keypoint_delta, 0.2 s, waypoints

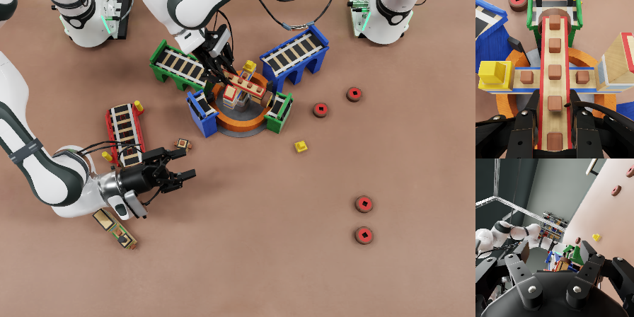R -137 845 285, 95 -8 30, 20 90 -38, 78. L -34 923 581, 55 79 -29, -46 0 -89, 32. Camera 1059, -1 94 33, 100 1 0

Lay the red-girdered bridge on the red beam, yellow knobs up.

R500500500 L499523500515499526486499469
